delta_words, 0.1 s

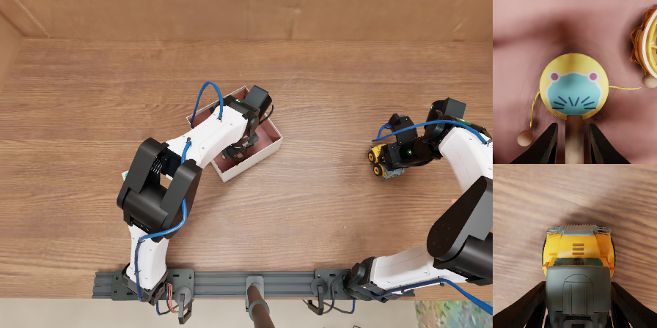R 408 738 260, -4 99 16, 97 1 23, 51. L -22 766 303, -10 99 13, 84 1 54, 25. Camera 791, 2 95 31, 100 -2 0

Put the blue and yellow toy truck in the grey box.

R right 1 up 19 away 7 tipaway 1 close 17 L left 1 up 1 tipaway 0 open 1
